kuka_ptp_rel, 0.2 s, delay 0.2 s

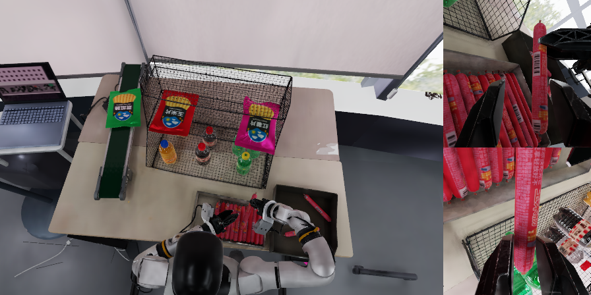R joints -50 -103 55 -19 -33 -38 11, 257 -160 114, 44 49 -75, 8 81 58, 16. L joints -12 26 -50 -33 -72 10 22, 215 -86 98, 58 -80 -15, -45 -47 76, 38. Camera -10 -43 1113, 44 1 -90, 5 -100 1

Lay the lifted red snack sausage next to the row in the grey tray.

R: PTP_REL {A1 -0.52, A2 1.70, A3 -0.26, A4 0.31, A5 -2.05, A6 -0.61, A7 -0.63}
R: GRIP(0.0)
L: PTP_REL {A1 0.42, A2 -1.09, A3 -0.84, A4 1.11, A5 1.77, A6 -1.11, A7 -1.33}
L: GRIP(38.1)
